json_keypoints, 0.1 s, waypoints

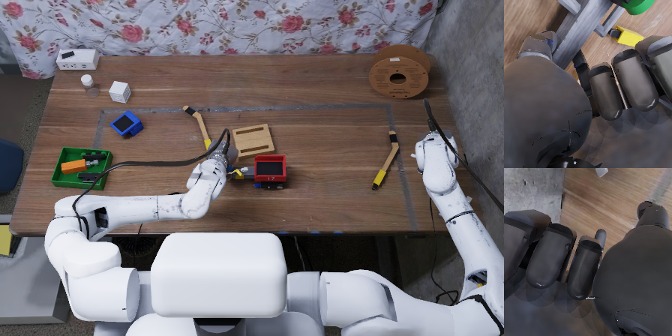R 474 -546 163, -21 -34 -92, -86 51 1, 47, tips -59 -134 237, -55 -192 237, -23 -145 131, -4 -146 130, 13 -153 123. L 497 54 54, -2 24 -97, 100 5 -1, 19, tips -57 158 216, -59 188 216, -29 158 121, -10 158 117, 5 162 110. Camera -166 -42 1252, 50 1 -87, 1 -100 0
{"right": {"points": [499.8, -505.6, 273.0, 503.0, -563.5, 162.7, 445.1, -529.3, 163.6], "thumb": [-58.8, -133.9, 236.5], "index": [-55.5, -191.6, 236.7], "middle": [-23.5, -145.0, 131.4], "ring": [-3.5, -146.0, 130.1], "little": [12.9, -153.0, 123.2]}, "left": {"points": [499.9, 24.9, 170.6, 516.7, 54.8, 54.0, 477.4, 52.8, 54.4], "thumb": [-57.2, 157.9, 216.1], "index": [-59.1, 188.0, 216.0], "middle": [-28.5, 157.9, 121.0], "ring": [-10.3, 158.1, 117.2], "little": [4.6, 162.3, 110.1]}}

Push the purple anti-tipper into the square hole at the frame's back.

{"right": {"points": [500.9, -534.2, 262.3, 504.6, -594.6, 152.9, 444.3, -558.2, 153.4], "index": [-55.4, -191.4, 236.6], "little": [12.9, -153.2, 123.1]}, "left": {"points": [500.3, 25.8, 170.7, 507.6, 54.7, 54.0, 487.6, 53.8, 54.3], "thumb": [-57.3, 157.8, 216.2], "index": [-59.0, 187.8, 216.0], "ring": [-10.3, 158.2, 117.2]}}
